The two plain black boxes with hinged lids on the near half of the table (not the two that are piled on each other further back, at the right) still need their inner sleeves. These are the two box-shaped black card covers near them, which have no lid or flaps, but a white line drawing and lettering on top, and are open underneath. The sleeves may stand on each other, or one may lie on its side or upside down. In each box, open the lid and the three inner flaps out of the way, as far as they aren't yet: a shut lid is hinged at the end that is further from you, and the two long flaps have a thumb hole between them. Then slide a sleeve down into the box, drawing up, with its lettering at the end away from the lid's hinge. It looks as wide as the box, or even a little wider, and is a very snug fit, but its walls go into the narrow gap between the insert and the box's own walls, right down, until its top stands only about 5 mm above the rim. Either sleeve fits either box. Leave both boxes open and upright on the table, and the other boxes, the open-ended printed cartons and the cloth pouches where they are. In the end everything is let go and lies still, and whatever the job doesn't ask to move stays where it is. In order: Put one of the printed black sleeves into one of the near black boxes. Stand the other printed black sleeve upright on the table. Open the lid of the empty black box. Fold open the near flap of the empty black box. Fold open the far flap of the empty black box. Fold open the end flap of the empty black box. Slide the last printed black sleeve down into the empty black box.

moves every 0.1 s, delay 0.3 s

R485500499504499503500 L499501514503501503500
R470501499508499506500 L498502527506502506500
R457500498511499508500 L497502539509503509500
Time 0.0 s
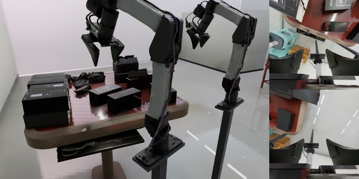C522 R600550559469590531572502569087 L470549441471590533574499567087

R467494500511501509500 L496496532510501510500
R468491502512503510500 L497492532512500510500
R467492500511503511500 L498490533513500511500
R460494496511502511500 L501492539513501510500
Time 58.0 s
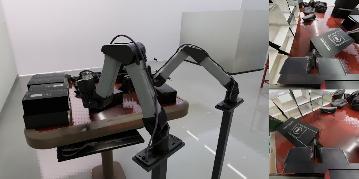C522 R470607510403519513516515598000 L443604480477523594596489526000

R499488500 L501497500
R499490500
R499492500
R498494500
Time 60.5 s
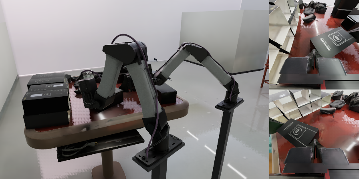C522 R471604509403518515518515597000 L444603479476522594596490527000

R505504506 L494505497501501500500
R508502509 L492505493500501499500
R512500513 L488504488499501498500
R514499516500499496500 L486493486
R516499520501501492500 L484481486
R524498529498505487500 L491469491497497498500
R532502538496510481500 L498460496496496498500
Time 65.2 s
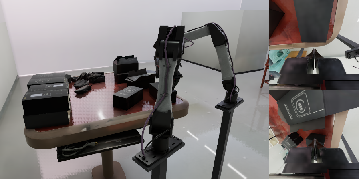C522 R536599549458589521589535528000 L553601497493596528595498530000

R498526501 L500520501
R500531499 L499526499
R502532498 L499528500
R501529499499500501500 L499527502501499498500
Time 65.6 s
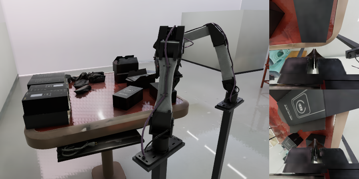C522 R535601550458588521589536528000 L552602496493596528595498530000

R501517496500499501500 L500518506501499498500
R501507493501499502500 L499510509
R503503489 L499504512
R505503487 L499500516503500498500
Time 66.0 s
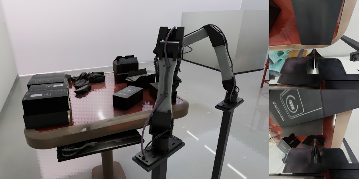C522 R536608549459589521589535528000 L551609495492596525595500531000

R505499487499499501500 L501497518504500498500
R503495489 L502497515505500498500
R507494489498500501500 L499496514507503497500
R511495487497501500500 L497494516509506497500
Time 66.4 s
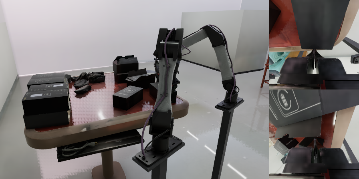C522 R537611548460589520590534528000 L550610497491597525595501531000

R515496486496502500500 L492494515509511496500
R519496486495504499500 L487494514510513497500
R521497486494505499500 L482493514510516497500
R522498485492506499500 L480492515511518498500
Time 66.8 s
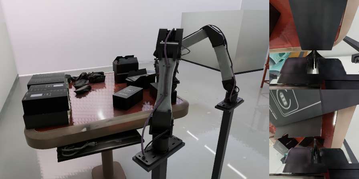C522 R537611548460589520590534528000 L550610497494597524597500526000

R523498484492506499500 L481490516511521498500
R522498483491506499500 L482490516511522498500
R521498482491505499500 L483489516511523498500
R520498481491505499500 L483490516511523498500
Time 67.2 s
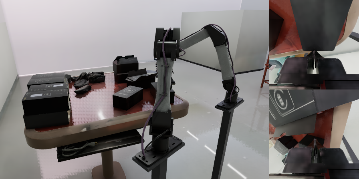C522 R540611548461589521591534524000 L543611496498597524599499511000

R520497479491505499500 L483490515510524498500
R520497477491505500500 L483491514508524498500
R520497476491505500500 L484493515508524497500
R520498476491505500500 L485494515508524497500
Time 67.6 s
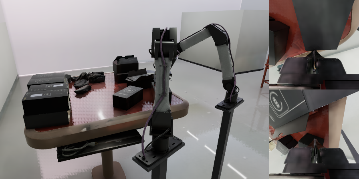C522 R542610548462590522592535518000 L536611496504597524600499491000

R518498475491505500500 L487494516507525497500
R517498474491505500500 L489494517507525497500
R515498474492505500500 L490495517505525496500
R514497473492504500500 L491497515504525496500
